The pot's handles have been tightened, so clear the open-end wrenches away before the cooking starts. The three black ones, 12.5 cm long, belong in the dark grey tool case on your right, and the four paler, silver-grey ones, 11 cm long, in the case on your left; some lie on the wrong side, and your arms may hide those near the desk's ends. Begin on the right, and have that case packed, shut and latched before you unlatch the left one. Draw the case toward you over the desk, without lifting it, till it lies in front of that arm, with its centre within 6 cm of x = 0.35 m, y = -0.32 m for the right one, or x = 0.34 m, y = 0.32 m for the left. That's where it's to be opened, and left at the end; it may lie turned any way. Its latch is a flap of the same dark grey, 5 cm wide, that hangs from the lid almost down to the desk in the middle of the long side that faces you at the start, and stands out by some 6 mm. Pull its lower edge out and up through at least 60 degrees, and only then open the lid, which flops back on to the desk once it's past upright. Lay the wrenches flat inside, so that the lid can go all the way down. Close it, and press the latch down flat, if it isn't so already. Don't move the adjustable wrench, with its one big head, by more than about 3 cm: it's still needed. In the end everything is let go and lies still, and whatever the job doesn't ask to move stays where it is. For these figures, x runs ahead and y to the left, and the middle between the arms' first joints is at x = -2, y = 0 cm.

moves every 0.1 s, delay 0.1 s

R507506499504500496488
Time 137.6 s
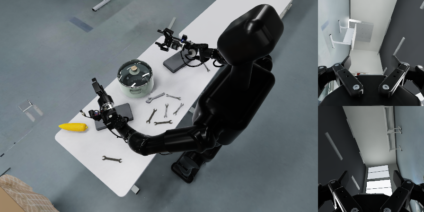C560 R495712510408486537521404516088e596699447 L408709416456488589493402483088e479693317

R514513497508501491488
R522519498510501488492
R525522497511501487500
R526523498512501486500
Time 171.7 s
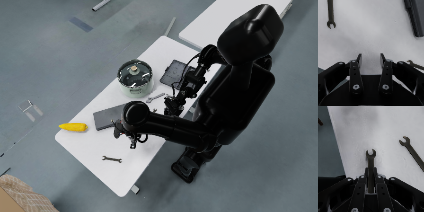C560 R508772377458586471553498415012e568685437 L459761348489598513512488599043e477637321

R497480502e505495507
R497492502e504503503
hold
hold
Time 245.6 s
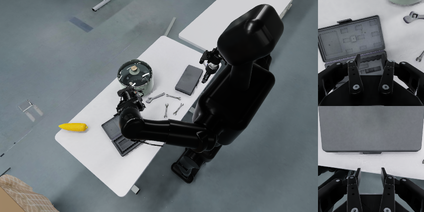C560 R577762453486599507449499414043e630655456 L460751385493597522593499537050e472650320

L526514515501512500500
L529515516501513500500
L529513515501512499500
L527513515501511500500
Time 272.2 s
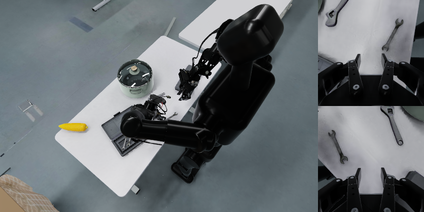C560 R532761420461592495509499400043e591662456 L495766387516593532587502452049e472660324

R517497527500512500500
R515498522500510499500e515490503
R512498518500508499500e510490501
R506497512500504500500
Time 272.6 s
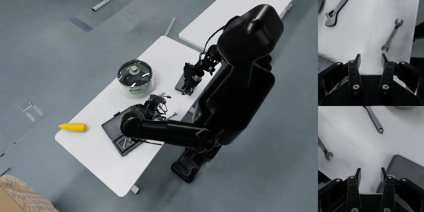C560 R538760430461592502493499400043e599659458 L495766387516593532587501452049e472660324

R505498510500504500500
R506499509500504500500
R506499508500503500500
R505500507500503500500
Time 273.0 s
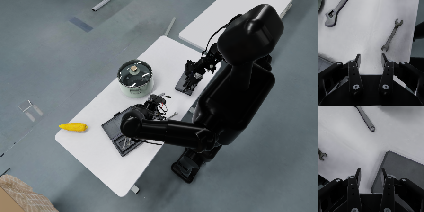C560 R540759434461592504488499401043e602657458 L495766387516593532587501452049e472660324

R504500507500503500500e500493499
R505500507500503500500e499492499
R502498506500502500500
R502499503
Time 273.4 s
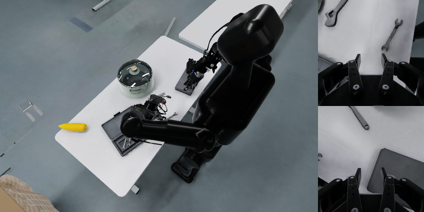C560 R542759437461592506484499401043e603655458 L495766387516593532587501452049e472660324

R502500502
hold
hold
hold
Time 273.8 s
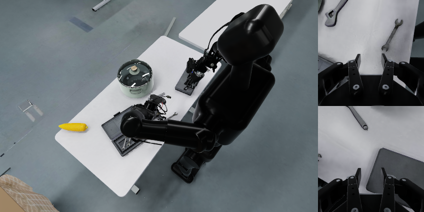C560 R542759438461592506483499401043e603655458 L495766387516593532587501452049e472660325

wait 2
L510503504499506500500
L521506508498513501500
L530507511498517502500
L533508511497518502500
L521505507498511500500
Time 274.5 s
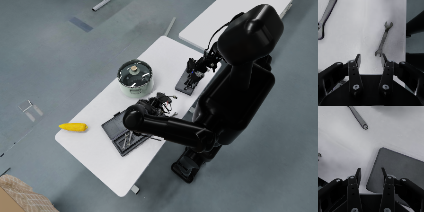C560 R542759438461592506483499401043e603655458 L505769390520594526577501437049e474661332

L520505508499511501500
L526507510498516502500
L529514510497516501500
L522520508498512501500
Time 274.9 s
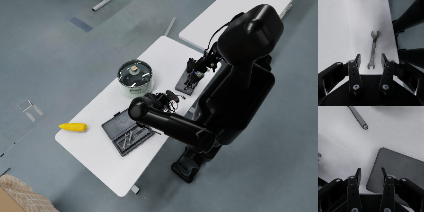C560 R543759438461592506483499401043e603655458 L515772393523596519563500423049e478663342

L513520504499507500500
L506517501
L501512500
L501508499
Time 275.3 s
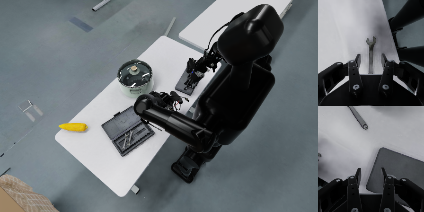C560 R543759438461592506483499401043e603655458 L520779394524596515557499418049e482668348

L500504500501500500460e498508496
L500502500500500500460e498506495
L501500500500499500463
L500500501500499500480
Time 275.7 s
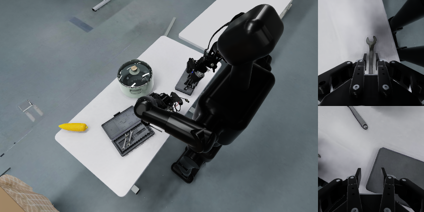C560 R543759438461592506483499401043e603655458 L520780394524596515557499418021e482671348

L500500501500500500480
L500500501500500500480
L500487501
L500475501
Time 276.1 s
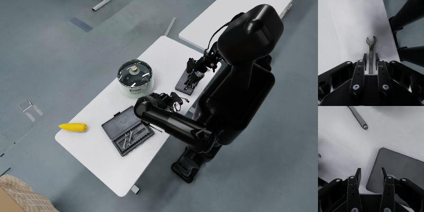C560 R543759438461592506483499401043e603655458 L520779394523596515557499418021e482670347

L499469502
L499469501
L499481501
L499494501
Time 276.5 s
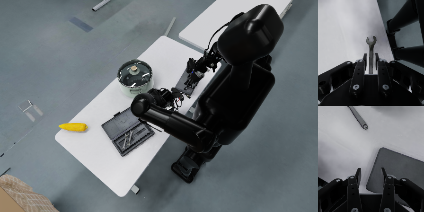C560 R543759438461592506483499401043e603655458 L520769394523596515557499418021e480662345

hold
hold
R506499509500505500506 L490499494500496500490
R513498518500509500506 L480499489500492500490
R518497525500512500500 L471500485500489500490
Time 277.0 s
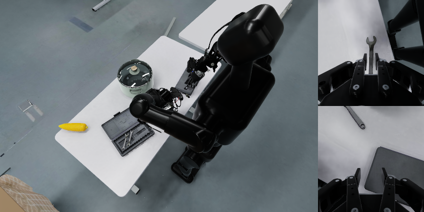C560 R544759440462592507479499402046e605654458 L517768393523596517559500420021e479661343

R520497527500513500500 L469500482500488500490
R519497526500512500500 L469500482500488500490
R519498525500512500500 L469499483500487500490
R519498526500513501500 L468499482500487500490
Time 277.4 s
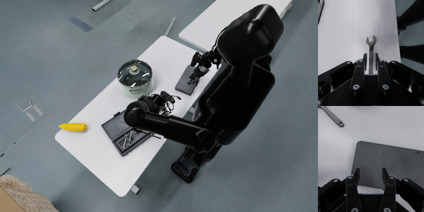C560 R552757450463592514463499407048e614653458 L505767387520596520572500431021e474660333

R520498527500513500500 L467500482500487500490
R513499516500508500500e507494498 L480501488499492500490
R511500516500508500500e505495498 L479500489500492500490
R512499521500510501500 L473499485500489500490
